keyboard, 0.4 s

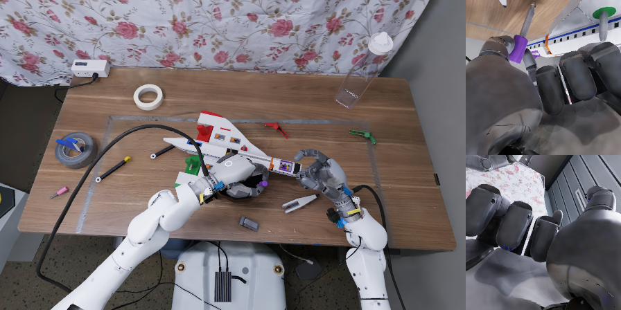R 169 607 249, -88 -45 -15, 18 -4 -98, 44, tips -43 -141 234, -39 -195 236, -13 -144 135, 8 -147 132, 28 -154 129. L 96 754 268, 57 82 0, 34 -23 91, 14, tips -56 153 222, -57 177 223, -25 147 126, -5 154 128, 13 161 121. Camera 947, 1 90 43, 100 -1 0

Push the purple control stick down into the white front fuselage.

R> z3 L> d53 r61 w42 k11 q1 l10 x14
